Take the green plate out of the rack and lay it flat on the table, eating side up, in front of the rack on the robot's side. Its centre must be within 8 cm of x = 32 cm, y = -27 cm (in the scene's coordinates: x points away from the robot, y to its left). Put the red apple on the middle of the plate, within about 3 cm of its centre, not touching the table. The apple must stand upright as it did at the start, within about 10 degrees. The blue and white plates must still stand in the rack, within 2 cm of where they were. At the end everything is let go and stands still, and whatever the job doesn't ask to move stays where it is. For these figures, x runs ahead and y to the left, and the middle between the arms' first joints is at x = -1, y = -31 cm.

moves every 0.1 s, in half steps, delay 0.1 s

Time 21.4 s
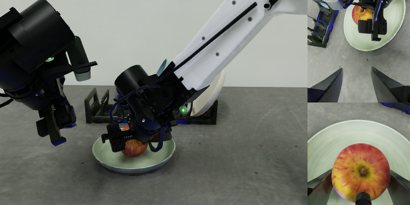C521 R490577390473572564591498540067 L465546361516570569537561430038

R502506500
R502506498
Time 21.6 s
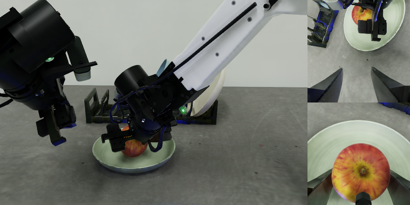C521 R490577390473572564591498540067 L465546361516570569537561430038

R504506498
R504506498
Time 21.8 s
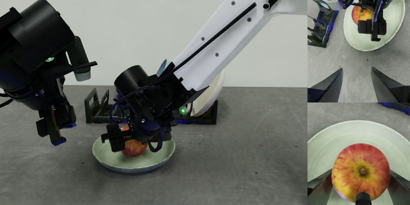C521 R490577391473571565592498540067 L465546361516570569537561430038

R502506498
R502506498
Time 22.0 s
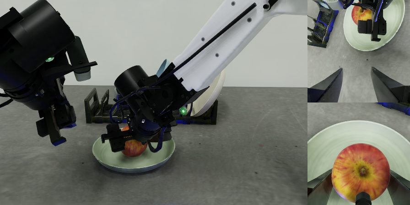C521 R490577391473571565592498540067 L465546361516570569537561430038

R502506498
R502504498
R502504498
R502504498
R502504498
R502504498
R502504498
R502504498498498500523
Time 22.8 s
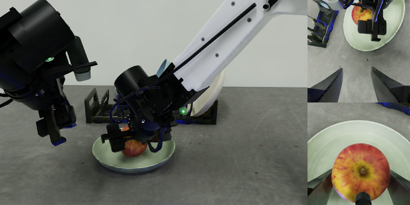C521 R490577391473571565592498540067 L465546361516570569537561430038

R502504498498498500523
R500498500500500500514
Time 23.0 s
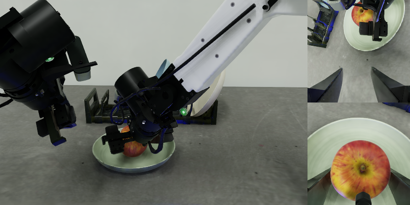C521 R491579390474573563592498540080 L465546361516570569537561430038

R490484506504500504500
R492484508504500504500
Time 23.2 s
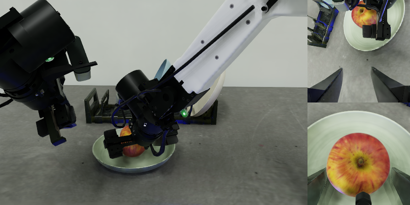C521 R492579389475574563591497540088 L465546361516570569537561430038

R494488506
R498492504
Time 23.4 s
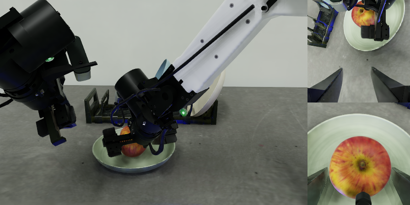C521 R491579390474573563591498541088 L465546361516570569537561430038

R502472494
R507452484
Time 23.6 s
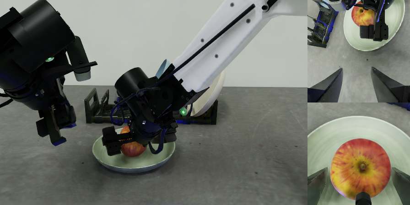C521 R491578390473573563591498541088 L465546361516570569537561430038

R515426469
R520412459
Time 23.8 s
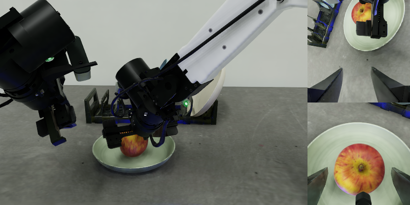C521 R491571388473572564591498541088 L465546361516570569537561430038

R520414459
R520426463
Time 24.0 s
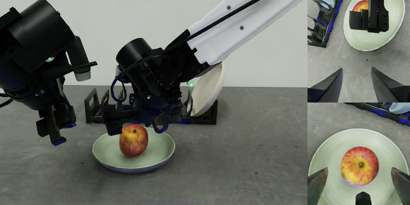C521 R492561384472571565591499541088 L465546361516570569537561430038

R517466477
R510494490
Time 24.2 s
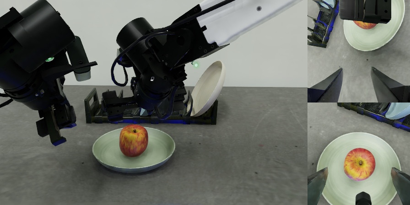C521 R494555382472571565591499541088 L465546361516570569537561430038

R506506496
R502504498
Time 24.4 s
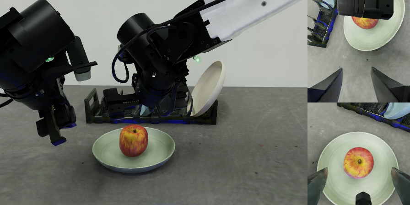C521 R494554381473572564591498541088 L465546361516570569537561430038

R502504500
hold
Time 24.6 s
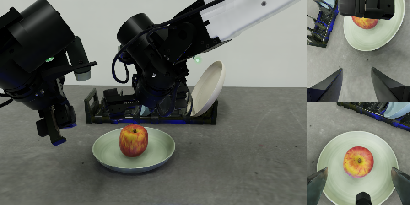C521 R494554381473572564591498541088 L465546361516570569537561430038

hold
hold
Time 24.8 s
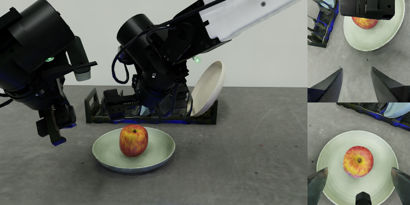C521 R494554381473572564591498541088 L465546361516570569537561430038

hold
hold
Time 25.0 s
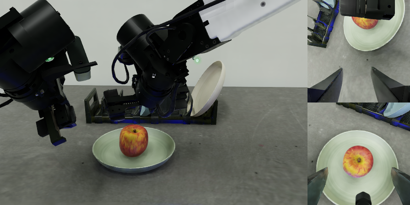C521 R495555381473572564591498540088 L465546361516570569537561430038

hold
hold
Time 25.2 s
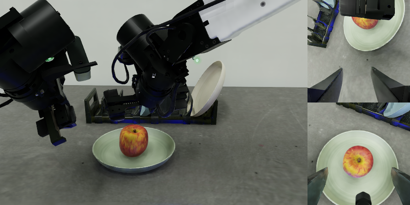C521 R495555381473572564591498540088 L465546361516570569537561430038

hold
hold
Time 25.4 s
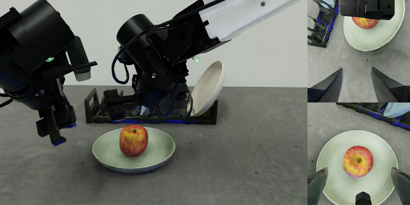C521 R495555381473572564591498540088 L465546361516570569537561430038

hold
hold
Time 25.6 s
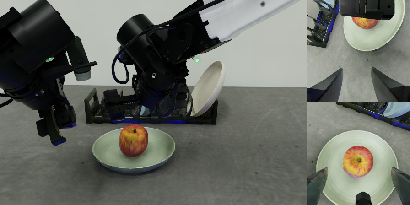C521 R495555381473572564591498540088 L465546361516570569537561430038

hold
hold
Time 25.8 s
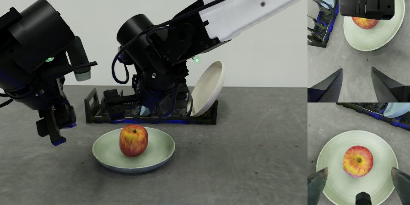C521 R495555381473572564591498540088 L465546361516570569537561430038

done
